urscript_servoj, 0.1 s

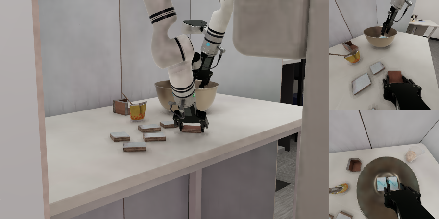R joints 51 80 -149 -74 51 49 66, 457 -258 82, 40 -4 -91, -11 -99 0, 46. L joints -74 -112 36 -81 37 48 29, 278 -26 16, 36 -60 -71, -86 -51 0, 55. Camera -524 913 326, 68 -70 -21, -72 -70 0
servoj([0.8850, 1.4025, -2.6065, -1.2903, 0.8942, 0.8594, 1.1445]) # right
rq_move(67) # right
servoj([-1.2887, -1.9557, 0.6347, -1.4111, 0.6410, 0.8423, 0.5129]) # left
rq_move(30) # left

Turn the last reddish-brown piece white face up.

rq_move(71) # right
servoj([-1.3001, -1.9469, 0.6312, -1.4332, 0.6332, 0.8478, 0.5184]) # left
rq_move(77) # left
